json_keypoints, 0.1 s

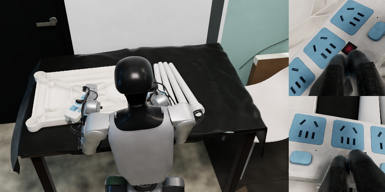R 352 -92 88, 79 0 -61, 22 -93 29, 0. L 349 223 83, 76 30 -58, 17 -95 -27, 0. Camera -676 42 1019, 74 -6 -66, -9 -100 -1
{"right": {"points": [257.3, -91.7, 160.7, 350.3, -82.8, 84.8, 354.6, -101.5, 90.5]}, "left": {"points": [258.2, 187.0, 152.2, 350.9, 213.5, 80.0, 347.6, 232.4, 85.4]}}

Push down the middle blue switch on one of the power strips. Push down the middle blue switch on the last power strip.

{"right": {"points": [257.7, -90.3, 161.6, 351.0, -81.8, 86.0, 355.3, -100.4, 91.8]}, "left": {"points": [259.1, 187.3, 153.6, 351.9, 213.9, 81.8, 348.6, 232.9, 87.2]}}
